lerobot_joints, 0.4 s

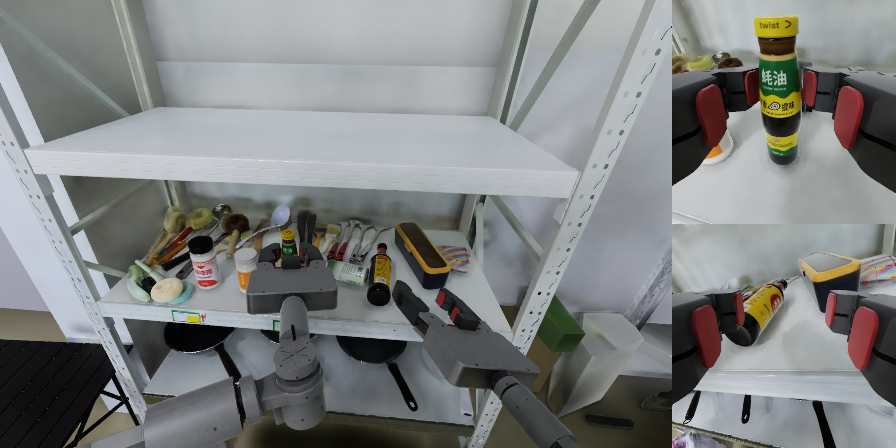R joints 94 -107 68 98 -28 -30 -149, 742 -218 72, 96 21 -20, 15 -94 -31, 106. L joints -120 -114 155 -57 58 76 -82, 859 123 118, 96 15 -24, 13 -99 -9, 50. Torso joints 434. Base. Camera 130 0 623, 87 0 -50, 0 -100 1
{"right_j1.pos": 94.1, "right_j2.pos": -106.8, "right_j3.pos": 68.0, "right_j4.pos": 98.0, "right_j5.pos": -27.6, "right_j6.pos": -29.7, "right_j7.pos": -149.2, "right_grip.pos": 100, "left_j1.pos": -119.9, "left_j2.pos": -114.4, "left_j3.pos": 155.1, "left_j4.pos": -57.2, "left_j5.pos": 57.8, "left_j6.pos": 76.5, "left_j7.pos": -82.5, "left_grip.pos": 47, "t1.pos": 434.1, "forward.pos": 0.0, "left.pos": 0.0, "turn_left.pos": 0.0}

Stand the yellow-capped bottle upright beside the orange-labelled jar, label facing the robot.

{"right_j1.pos": 94.1, "right_j2.pos": -106.8, "right_j3.pos": 68.0, "right_j4.pos": 98.0, "right_j5.pos": -27.6, "right_j6.pos": -29.7, "right_j7.pos": -149.2, "right_grip.pos": 100, "left_j1.pos": -119.9, "left_j2.pos": -114.4, "left_j3.pos": 155.3, "left_j4.pos": -57.1, "left_j5.pos": 57.7, "left_j6.pos": 76.5, "left_j7.pos": -82.7, "left_grip.pos": 100, "t1.pos": 434.1, "forward.pos": 0.0, "left.pos": 0.0, "turn_left.pos": 0.0}
